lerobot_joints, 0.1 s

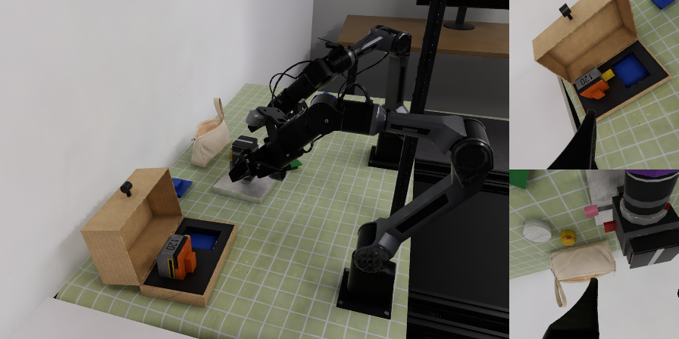R joints 53 100 -79 -41 55 -92, 346 -40 197, 67 -6 -74, 26 95 16, 80. L joints 0 56 -52 0 47 32, 264 308 256, 73 -2 -68, -35 -87 -35, 80. Camera 0 1059 745, 27 -81 -52, -95 -32 0
{"right_j1.pos": 52.8, "right_j2.pos": 100.0, "right_j3.pos": -79.1, "right_j4.pos": -41.1, "right_j5.pos": 55.1, "right_j6.pos": -92.0, "right_grip.pos": 80, "left_j1.pos": 0.2, "left_j2.pos": 55.7, "left_j3.pos": -51.5, "left_j4.pos": 0.0, "left_j5.pos": 46.6, "left_j6.pos": 31.6, "left_grip.pos": 81}

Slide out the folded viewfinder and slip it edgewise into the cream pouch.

{"right_j1.pos": 55.3, "right_j2.pos": 102.5, "right_j3.pos": -80.3, "right_j4.pos": -43.5, "right_j5.pos": 55.8, "right_j6.pos": -94.8, "right_grip.pos": 80, "left_j1.pos": -0.1, "left_j2.pos": 55.4, "left_j3.pos": -51.4, "left_j4.pos": 0.3, "left_j5.pos": 48.4, "left_j6.pos": 31.9, "left_grip.pos": 81}
